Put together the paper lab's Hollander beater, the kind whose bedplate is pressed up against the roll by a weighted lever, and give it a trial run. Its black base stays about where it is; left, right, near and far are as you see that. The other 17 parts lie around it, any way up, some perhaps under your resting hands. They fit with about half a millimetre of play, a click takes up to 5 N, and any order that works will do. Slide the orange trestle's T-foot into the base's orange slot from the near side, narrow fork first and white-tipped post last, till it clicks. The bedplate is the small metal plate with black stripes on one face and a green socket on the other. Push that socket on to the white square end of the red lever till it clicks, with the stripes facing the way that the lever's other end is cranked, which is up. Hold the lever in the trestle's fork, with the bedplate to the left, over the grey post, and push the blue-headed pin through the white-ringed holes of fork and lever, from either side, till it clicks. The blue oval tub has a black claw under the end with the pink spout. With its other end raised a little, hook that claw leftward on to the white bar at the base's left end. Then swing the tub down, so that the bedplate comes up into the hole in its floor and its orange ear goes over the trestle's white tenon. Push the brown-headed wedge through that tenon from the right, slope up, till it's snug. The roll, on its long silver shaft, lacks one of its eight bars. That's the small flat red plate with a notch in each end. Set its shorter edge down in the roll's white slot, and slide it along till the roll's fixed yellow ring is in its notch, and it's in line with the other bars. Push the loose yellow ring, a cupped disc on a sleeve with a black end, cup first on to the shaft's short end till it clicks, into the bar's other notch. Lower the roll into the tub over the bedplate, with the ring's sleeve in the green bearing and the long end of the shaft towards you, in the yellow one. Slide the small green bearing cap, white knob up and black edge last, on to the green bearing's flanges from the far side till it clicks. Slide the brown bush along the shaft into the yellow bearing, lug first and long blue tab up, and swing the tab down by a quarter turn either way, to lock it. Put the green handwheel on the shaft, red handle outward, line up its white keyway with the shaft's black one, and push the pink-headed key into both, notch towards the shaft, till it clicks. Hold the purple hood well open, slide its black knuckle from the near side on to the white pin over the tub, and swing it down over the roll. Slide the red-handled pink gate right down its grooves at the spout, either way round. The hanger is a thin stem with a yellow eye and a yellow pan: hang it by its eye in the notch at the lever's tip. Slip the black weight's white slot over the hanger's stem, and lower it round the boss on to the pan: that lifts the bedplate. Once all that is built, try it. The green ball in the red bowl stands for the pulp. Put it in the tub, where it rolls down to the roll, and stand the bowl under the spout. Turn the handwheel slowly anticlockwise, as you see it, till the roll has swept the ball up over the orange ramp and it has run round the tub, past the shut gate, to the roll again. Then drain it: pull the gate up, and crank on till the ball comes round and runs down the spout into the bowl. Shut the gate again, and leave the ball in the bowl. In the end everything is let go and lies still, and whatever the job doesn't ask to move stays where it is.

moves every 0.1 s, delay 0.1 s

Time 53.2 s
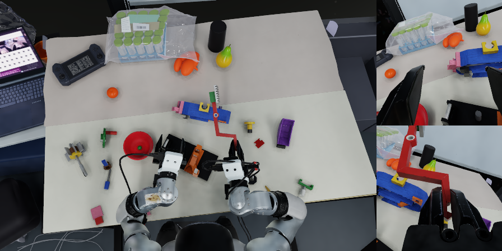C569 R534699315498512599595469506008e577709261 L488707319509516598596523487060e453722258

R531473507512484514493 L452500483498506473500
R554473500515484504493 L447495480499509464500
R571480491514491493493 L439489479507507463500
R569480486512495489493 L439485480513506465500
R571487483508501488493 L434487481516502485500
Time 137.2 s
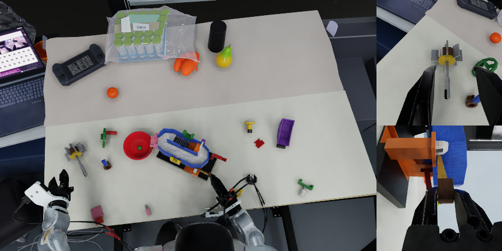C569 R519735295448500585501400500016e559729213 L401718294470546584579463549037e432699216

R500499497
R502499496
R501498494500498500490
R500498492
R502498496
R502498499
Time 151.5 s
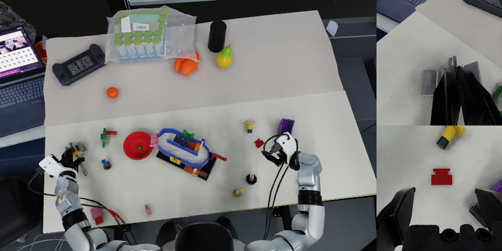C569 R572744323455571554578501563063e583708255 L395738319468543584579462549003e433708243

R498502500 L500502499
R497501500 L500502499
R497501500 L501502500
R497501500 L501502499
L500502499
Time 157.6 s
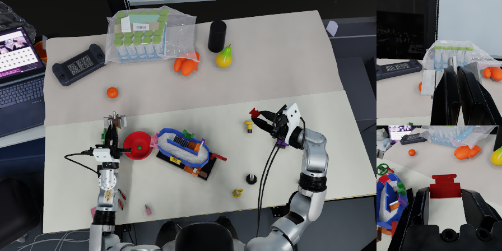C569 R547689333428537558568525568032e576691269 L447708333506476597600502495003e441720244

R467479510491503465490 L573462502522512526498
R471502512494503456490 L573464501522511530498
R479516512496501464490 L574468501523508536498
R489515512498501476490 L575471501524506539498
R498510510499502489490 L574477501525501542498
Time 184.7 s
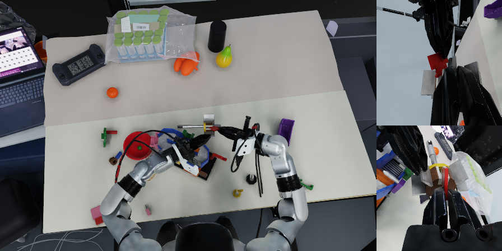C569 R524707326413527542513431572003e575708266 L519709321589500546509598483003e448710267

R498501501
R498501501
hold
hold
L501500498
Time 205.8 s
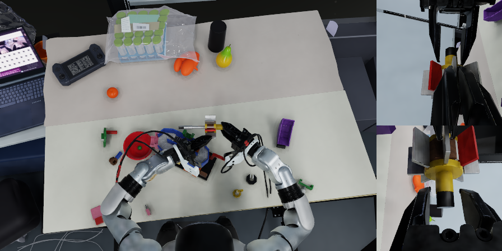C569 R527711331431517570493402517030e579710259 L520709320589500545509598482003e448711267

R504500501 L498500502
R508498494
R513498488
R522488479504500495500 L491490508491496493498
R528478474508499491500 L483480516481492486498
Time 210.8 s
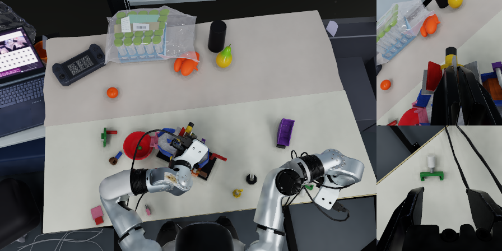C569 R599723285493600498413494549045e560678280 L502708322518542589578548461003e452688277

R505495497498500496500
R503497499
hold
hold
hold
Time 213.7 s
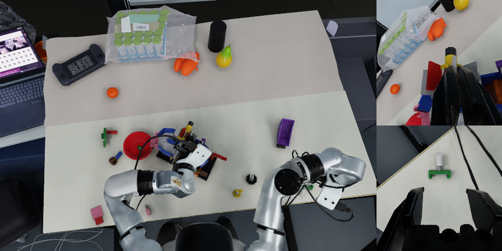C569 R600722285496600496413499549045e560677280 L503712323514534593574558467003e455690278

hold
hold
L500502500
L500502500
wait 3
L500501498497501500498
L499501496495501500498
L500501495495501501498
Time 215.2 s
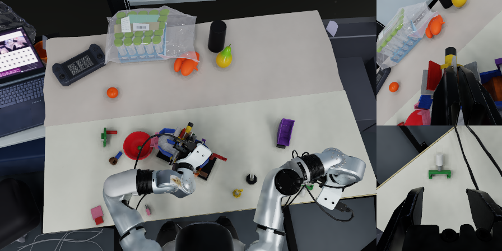C569 R600722285496600496413499549045e560677280 L503711322514538592574557465003e455689278

L500502498
L500502498
L501502499
L501502499
hold
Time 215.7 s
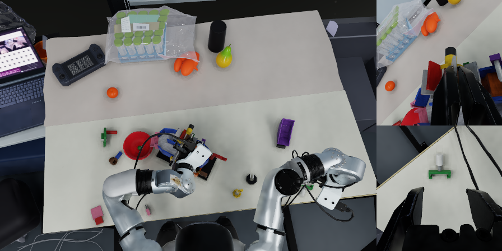C569 R600722285496600496413499549045e560677280 L503713321516541590574556461003e454688278

L499497502
L499497502
L500498501
hold
hold
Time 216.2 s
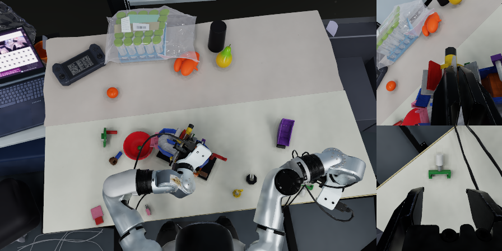C569 R600722285496600496413499549045e560677280 L503712321515540590574556463003e454689278

hold
hold
L500502500501500500498
L500504500502501501498
L500505500
L501505499
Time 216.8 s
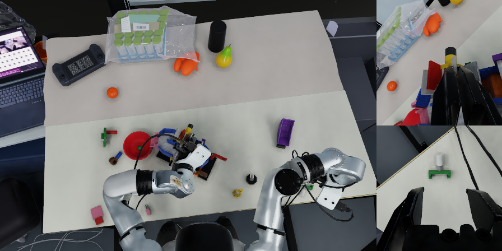C569 R600722285496600496413499549045e560677280 L503713321515538591573558464003e454690278

L502505499
L502506499
L502506499
L501506499500500501498
L501506500
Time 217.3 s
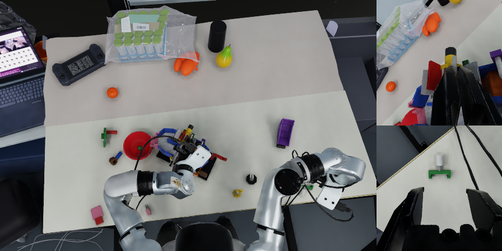C569 R600722285496600496413499549045e560677280 L503716321515538591573558463003e454691278

L500506500
L499506500
L500505500
L501505500
L501506500500500501498
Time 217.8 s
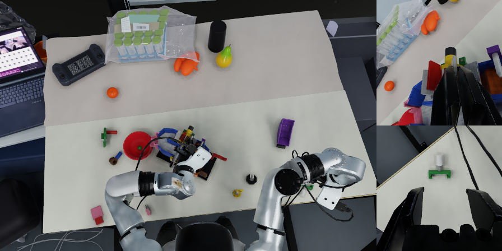C569 R600722285496600496413499549045e560677280 L503718321515538591573559464003e455693278

L500507500
L500506500
L500505500501501501498
L501506500
L501504499
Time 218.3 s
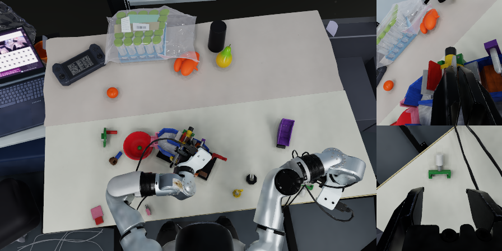C569 R600722285496600496413499549045e560677280 L503720321514537592572560465003e455694278

L500503499e500496501
L500502499e500495501
L500502499
hold
hold
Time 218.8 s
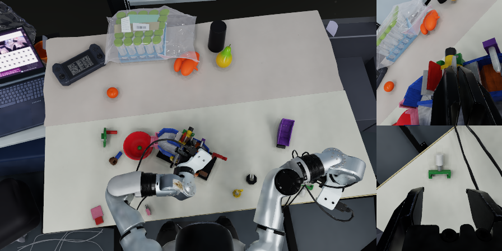C569 R600722285496600496413499549045e560677280 L503720321514537592572560465003e455694278

hold
hold
hold
hold
hold
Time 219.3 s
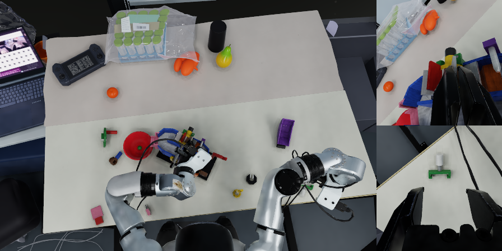C569 R600722285496600496413499549045e560677280 L503720321515537592572560464003e455694278

L500500500500500500514
L500499500
L500499501501500500512
Re501495499 L500498501
Re501495499 L500498501
L500498501
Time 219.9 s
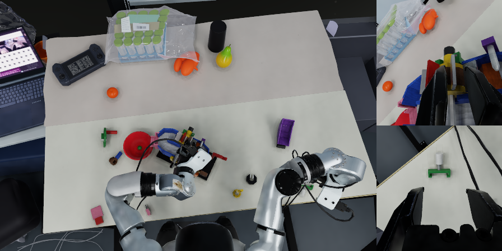C569 R600722285496600497413498549045e560676280 L503721321515538591571560464018e455694278

R500501498 L500498501
L500498501
R507485494506509495500 L500498497
R514469490513518489500 L500497494499499500500
R522451485516525476500 L501495491
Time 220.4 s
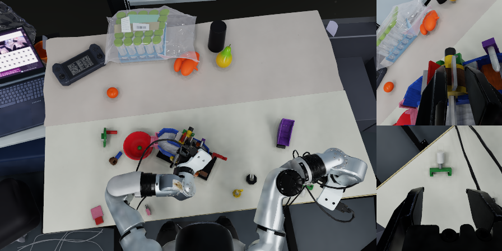C569 R603715283505600506419501559045e556672280 L503720320514537592571560465018e455693278

R527443480514527466500e473465494 L501493490
R527440479514523458500e463475498 L503491489500501499500
R525442479514519455500 L502491489
R523449483509510451500 L499490489498501493500
R520451487506503449500 L496489489495500486500
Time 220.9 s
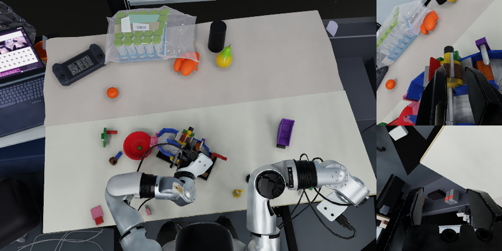C569 R612693277559579514445527579045e544667279 L503717316515537592572559464018e452692276

R515461491497494450500 L489487489492497470506
R511468493490489452500 L485486490491496459506e459504470
R506477496478486458500 L483482495494496452507e456508460
R503481498471487463500 L487479498497497449500
R500486501465487468500 L485477502503502448506
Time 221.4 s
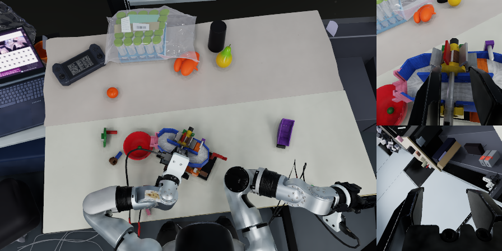C569 R617684274594531515466575557045e535689282 L495714313528537589594506468027e439694263

R499488502462488470500 L481473505509506449500
R497491503460487472500 L473470509521513455507
R496492504459487474500 L467469512531517461505
R494497505459485477500 L453475516538516484507
R493500505458485478500e536541473 L443483518540512504505
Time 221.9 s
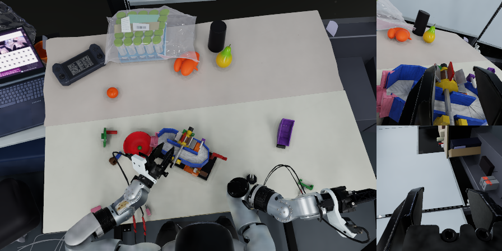C569 R617683274597504524498600493045e542711275 L482707316554488583575463445037e430697246

R491506506457484480500e540540464 L450497515526509521500
R490509507457483480500 L460508512512506528500
R488513507458482481500 L474510507501503524500
R487517506457483481500 L483511505497501517500
R485526506457481484500e529520434 L491507502497500508500e499498497
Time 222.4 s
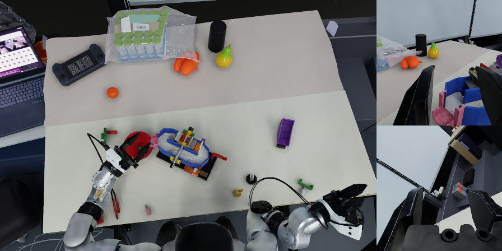C569 R614690276589501546533568435045e559725257 L467709320568491573573499432040e430697246

R485533506456479487500e526514425 L494504501498499503500e499501497
R482540508458475491500 L496499501
R481543508460473494500 L497498501
R481551505459473497500e515487446 L497499501
R482555503458473499500e518481452 L497498501
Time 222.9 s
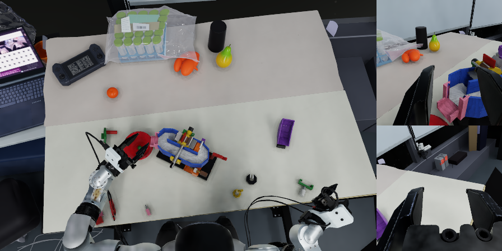C569 R607709279569528567567509427045e569728231 L467710320568494573573500432040e430696245

R481562502463476507500 L497499501
R483567501467479513500 L497500501
R486562498476486517500 L498500501
R491553495482494516500
R495536495490499512500
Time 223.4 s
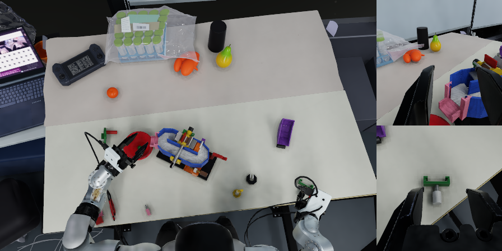C569 R598738281537570561587496452045e574724221 L466710320568494573574500432040e430696245

R498524495494501508500e503493487
R503508496498502503500e505491487
R505499498
R505493501503502499500
R505492499503502498500
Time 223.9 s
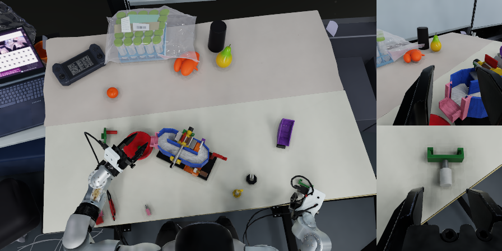C569 R596747280531577555588499452045e574723219 L466710320568494574574500432040e430696245

R506492498503502498500
R506491498503502498500
R506492498
R503495499
R501498499
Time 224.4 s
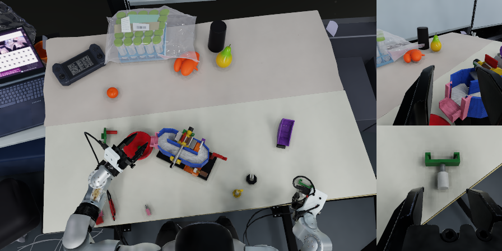C569 R597745280533575557587499451045e574723219 L466710320568494574574500432040e430696245

hold
hold
hold
hold
R503507504499500500487
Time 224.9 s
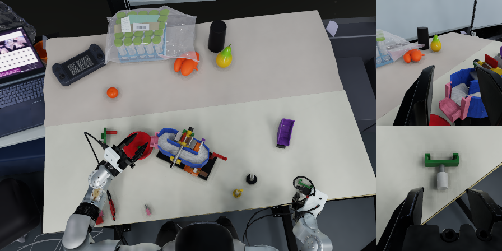C569 R597744279533575557587499451045e574723219 L466710320568494574574500432040e430696245

R504513507499500500487
R505517508498500500492
R504513507e505494496
R503511506e506493495
R502510506
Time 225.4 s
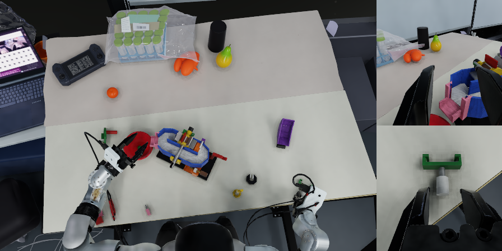C569 R599749282533576556587498451032e575722219 L466710320568494574574500432040e430696245

R501510506
R503509504
R502508504
R502505503
R501504503
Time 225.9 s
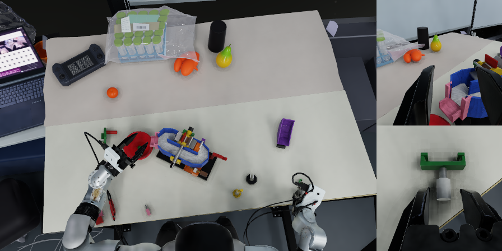C569 R600753283533576556587499451032e575721218 L466710320568494574574500432040e430696245

R501504503
R501503503500500500469
R501502502500500500469
R501501502500500500484
R501500502500500500487
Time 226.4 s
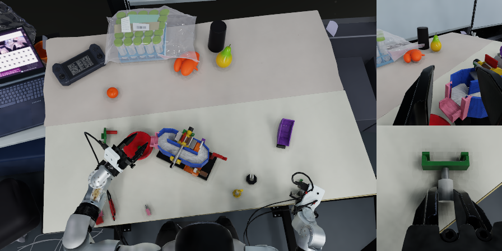C569 R600754284532576556587499451014e575721219 L466710320568494574574500432040e430696245

R500500501500500500487
R500500501500500500487
hold
R500492500 L494496493507495493500
R501485499 L488492487513490485500
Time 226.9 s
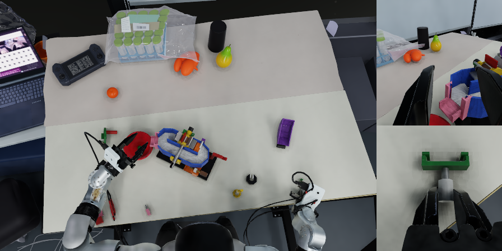C569 R601753284533576555587498451014e576720219 L465710319566493574575500433040e430699244

R483470510505487497490 L483489481516483474500
R465460520510473493490 L481488479516479467500
R450456528512460495490 L478493476511475464500
R444457532511455498490 L476498473508474465500
R443458534510453503490 L473507466500470472500
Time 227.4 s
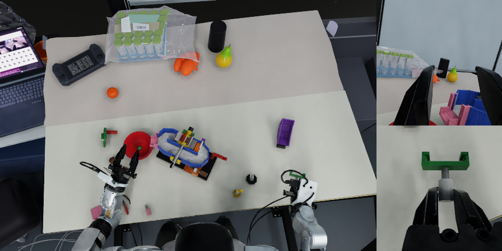C569 R586737293509568573600496491014e581715221 L456710311524457587588471461040e433710234

R441462532508453508490 L470515461494466478500
R441463533511456511490 L472520459485467494505e506504457
R442464532514458512490 L474523460479469505505
R443466532520459509490 L479524466474477517500
R444468531524459505490 L482524471472482523500
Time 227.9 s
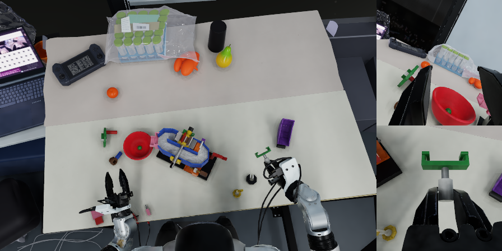C569 R558720307448549570581503558014e588706234 L441721293472479594591463519044e436712220

R445472530527460498490 L488523479473489523500
R447475529528461491490 L492521484476493520500
R449482526526463482490 L496517489483497514500
R452486525524465475490 L499514491487499510500
R459492522518470466490 L501509494493500505500
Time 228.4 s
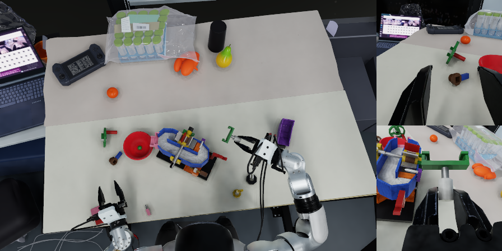C569 R532705320417534544531462587014e582703257 L436729287464501593593499536044e433703215

R467498519512475459490 L503506495496501501500
R476503515509481454490 L503504496
R481504514508485452490 L503504496
R485504513510488451490 L503503496
R486502514512489450490 L503503496
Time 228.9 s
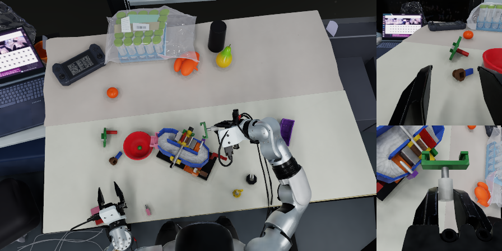C569 R519703326443577530468446578014e567687277 L436730287464502593593501536044e433702215

R486502515514491451490e455459516 L503502497
R485501517516492451490e450461511 L502502498
R484504517518492452490 L502502499
R483505518520491453490
R485509517520492454490
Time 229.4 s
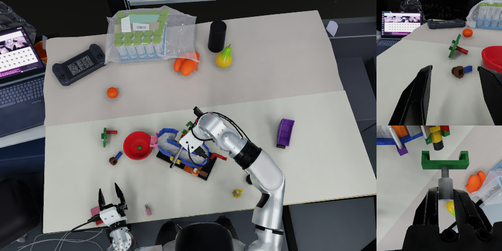C569 R507707331504587549419474552014e543675282 L436730286464503593593501536044e433702215

R486513516520492454490
R494515511515495466490
R502512508511498477490
R505505506506500489490e489498496
R502502504504501495490e492495496
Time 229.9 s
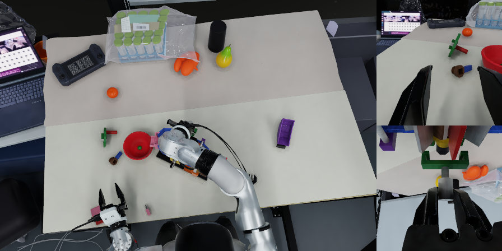C569 R503715333530571564409502541014e528677280 L436730286464504593593501535044e433702215

R502497503502502500490
R500495502
R500492503503501501490
R500491503503501500490
R499491503503501500490
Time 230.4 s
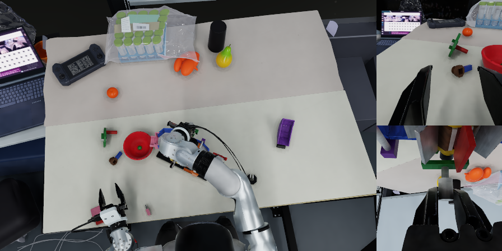C569 R504716333531571563409503542014e527677280 L436730286464504593593501536044e433702215

R499491503503501500490
R499494502
R500496501
R500498501
hold
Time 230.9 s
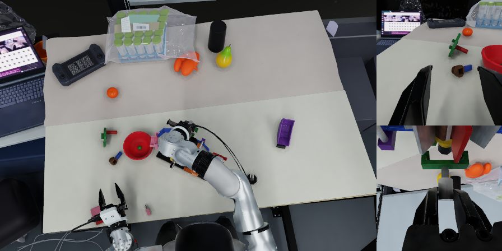C569 R503714334532570564409502542014e526676279 L436730286464504593593501536044e433702215

hold
hold
hold
R499503500
R499506499501500501490
R500508499
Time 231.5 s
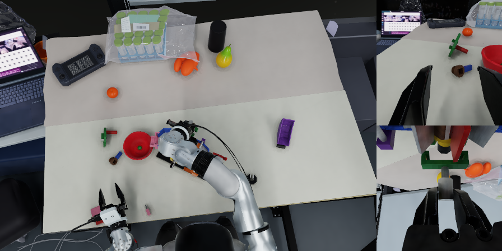C569 R503715334531569565410501543014e526676279 L436730286464504593593501536044e433702215

R500509499
R501506500
R502503501
R502503501
R502503500
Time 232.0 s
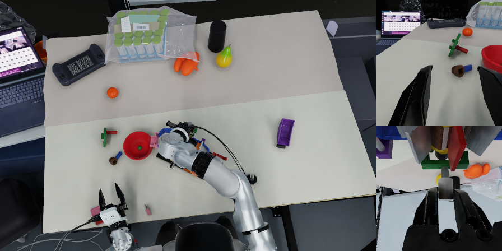C569 R503716334531569565410500543014e526677280 L436730286464504593593501536044e433702215

R502503500
R501502500
hold
hold
hold
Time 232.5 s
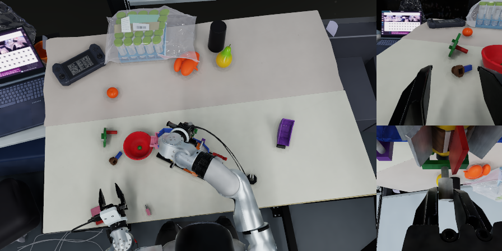C569 R503717334531569565410500543014e527677280 L436730286464504593593501536044e433702215

R500501499
R500501498
R499501497
R498501495
R497500494
R497500494e498492497
R497499494e497490497
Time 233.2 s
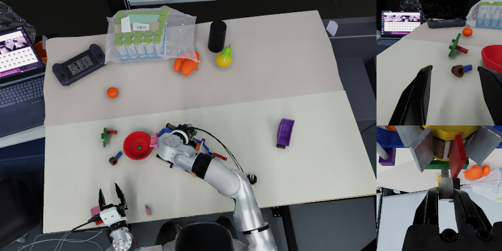C569 R502717332531569566410501543014e527677280 L436730286464504593593501536044e433702215

R497501493
R496502493
R496500493
R496500494
R497500496e497494497
